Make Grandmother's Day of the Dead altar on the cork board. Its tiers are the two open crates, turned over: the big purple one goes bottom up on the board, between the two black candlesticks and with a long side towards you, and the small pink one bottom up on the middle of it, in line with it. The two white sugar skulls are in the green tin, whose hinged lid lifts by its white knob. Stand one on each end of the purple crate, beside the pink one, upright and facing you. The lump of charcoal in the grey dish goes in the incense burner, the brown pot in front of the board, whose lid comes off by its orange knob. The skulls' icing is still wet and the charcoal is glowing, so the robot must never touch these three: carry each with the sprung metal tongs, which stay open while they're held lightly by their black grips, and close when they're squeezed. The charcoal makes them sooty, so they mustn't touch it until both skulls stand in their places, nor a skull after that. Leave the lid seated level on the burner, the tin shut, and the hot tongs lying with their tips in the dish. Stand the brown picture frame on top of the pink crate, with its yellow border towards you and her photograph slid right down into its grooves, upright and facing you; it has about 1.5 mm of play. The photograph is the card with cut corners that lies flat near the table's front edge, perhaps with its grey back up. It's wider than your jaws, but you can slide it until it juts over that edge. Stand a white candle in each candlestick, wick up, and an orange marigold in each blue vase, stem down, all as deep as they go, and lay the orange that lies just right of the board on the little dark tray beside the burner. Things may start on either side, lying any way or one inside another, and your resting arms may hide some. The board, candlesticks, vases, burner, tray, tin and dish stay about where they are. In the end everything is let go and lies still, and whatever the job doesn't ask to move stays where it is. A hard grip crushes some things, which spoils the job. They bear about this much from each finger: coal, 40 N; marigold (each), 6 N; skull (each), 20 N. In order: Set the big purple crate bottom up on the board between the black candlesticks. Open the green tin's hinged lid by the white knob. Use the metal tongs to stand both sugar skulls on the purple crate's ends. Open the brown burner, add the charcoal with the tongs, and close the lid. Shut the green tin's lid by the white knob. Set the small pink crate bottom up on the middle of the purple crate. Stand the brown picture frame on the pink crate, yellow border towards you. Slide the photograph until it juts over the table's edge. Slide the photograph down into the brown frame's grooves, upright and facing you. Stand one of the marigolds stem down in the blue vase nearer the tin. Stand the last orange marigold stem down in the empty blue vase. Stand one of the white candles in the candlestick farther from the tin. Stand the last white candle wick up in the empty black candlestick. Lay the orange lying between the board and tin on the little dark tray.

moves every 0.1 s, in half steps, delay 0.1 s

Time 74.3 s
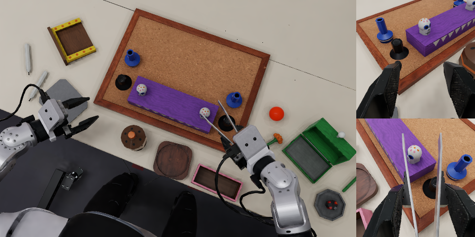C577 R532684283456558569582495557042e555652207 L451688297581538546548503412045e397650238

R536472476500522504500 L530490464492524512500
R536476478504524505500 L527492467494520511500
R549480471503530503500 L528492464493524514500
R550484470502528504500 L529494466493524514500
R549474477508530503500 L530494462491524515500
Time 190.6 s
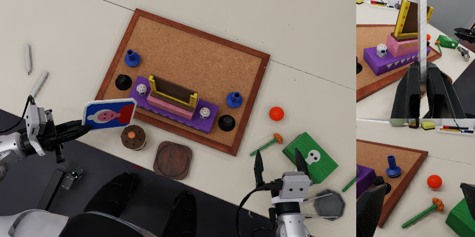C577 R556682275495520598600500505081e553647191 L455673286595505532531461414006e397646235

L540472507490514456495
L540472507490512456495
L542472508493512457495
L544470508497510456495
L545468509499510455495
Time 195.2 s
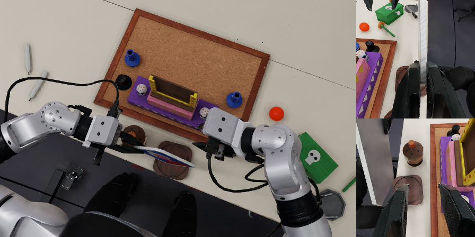C577 R509664279425563518529507596032e553641228 L484669272586542472472495404006e405644260

R499494503 L508554536502494530495
R497492503 L510538535503494523495
R497492503 L513528536502496516495
R497494503 L508524534504496514495
L505518528502496510495
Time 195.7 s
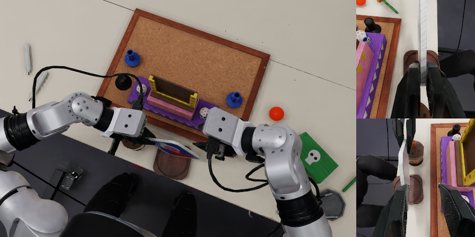C577 R509664279425564517528507596032e553641228 L488679278576559473472493404006e414649269

L506512524503496507495
L507510523503496507495
L507508523503496507495
L507508523502496506495
L504506520502496504495
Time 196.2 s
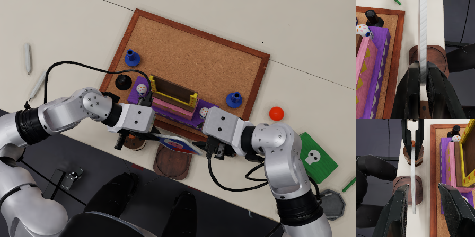C577 R509664279425563517528507596032e553640228 L490682281573563474472493404006e417651272

L501502517
L499498513
L500494511
L502494510
L500494511
L500494511
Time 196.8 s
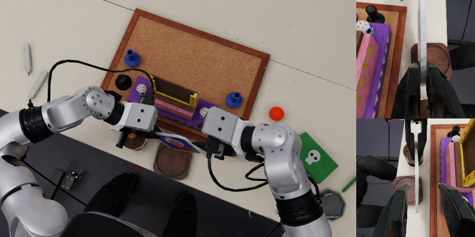C577 R509664279425563517528507596032e553640228 L490683282572564474472493404006e419651272

L500494506
L502494504
L501496502
hold
hold
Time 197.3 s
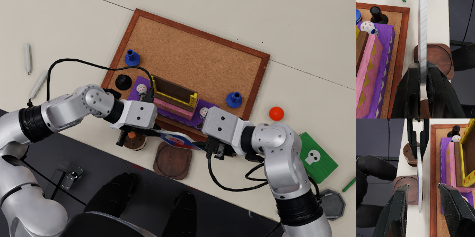C577 R509664279425564517528507596032e553641228 L490682283573564475473493404006e419651273

hold
R486518502502498499500
R474532504
R476530504
R477526501502498499500
R477524503
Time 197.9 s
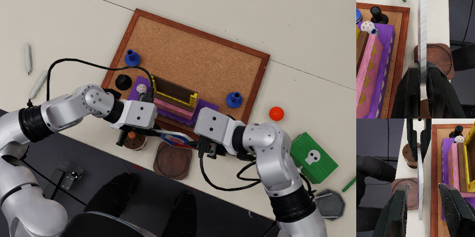C577 R505667280425563517527506596032e552643230 L490682283573564476473493404006e419651273

R477526501
R486520502499498498500
R489518500
R489516500
R487514501
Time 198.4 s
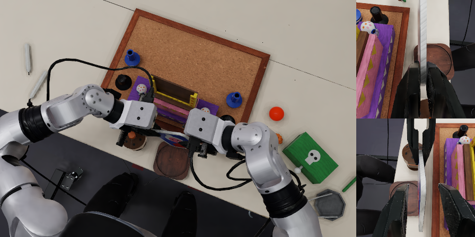C577 R501671281425564516525506597032e551645231 L490682283573564475473494404006e419651273

R487514501
R487516499
R487514501
R491510499
R495506498
